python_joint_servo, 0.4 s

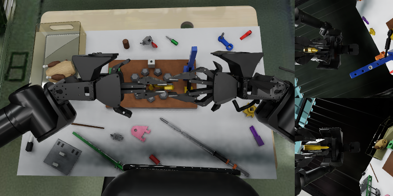R joints -28 -61 54 -121 142 23 -34, 330 -16 263, -3 100 5, -89 0 -45, 25. L joints -37 67 -62 -125 -142 19 30, 329 16 264, 2 -100 -3, 88 0 47, 10. Camera 137 8 821, 29 6 -96, 1 -100 -6
right.servo_j([-0.486, -1.070, 0.938, -2.110, 2.480, 0.409, -0.596])
right.gripper.move(0.025)
left.servo_j([-0.651, 1.173, -1.076, -2.179, -2.470, 0.337, 0.520])
left.gripper.move(0.010)

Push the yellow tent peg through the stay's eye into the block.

right.servo_j([-0.489, -1.065, 0.940, -2.113, 2.482, 0.404, -0.594])
right.gripper.move(0.022)
left.gripper.move(0.000)
